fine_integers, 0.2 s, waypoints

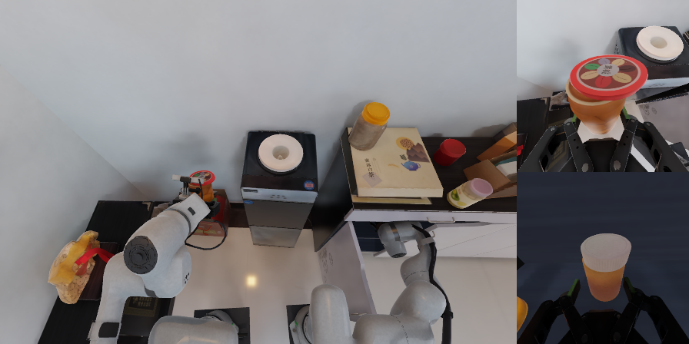R 583 -673 31, 95 -3 -31, -3 -100 -1, 86. L 390 176 612, 66 -10 -75, -16 -99 0, 75. Camera 75 -20 1305, 51 1 -86, -4 -100 -4
58349,-67283,3060,25284,-531,18431,8560,38966,17634,61187,28765,-2277,10933,7501

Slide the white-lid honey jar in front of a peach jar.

58850,-67489,2900,25251,-149,18554,8547,38967,17634,61193,28791,-2176,10963,3438
